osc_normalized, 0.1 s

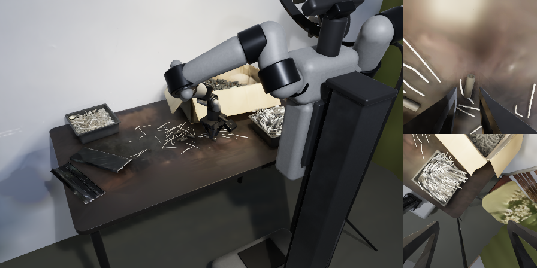R 281 -243 448, 31 1 -95, 64 -74 20, 89. L 370 125 23, 1 0 -100, -33 94 -1, 27. Camera -582 678 814, 72 -38 -58, -46 -89 0

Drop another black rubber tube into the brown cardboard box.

[0.000, 0.000, 0.000, 0.000, 0.000, 0.000, -0.98, -0.002, 0.001, -0.005, 0.000, 0.003, 0.001, 0.39]
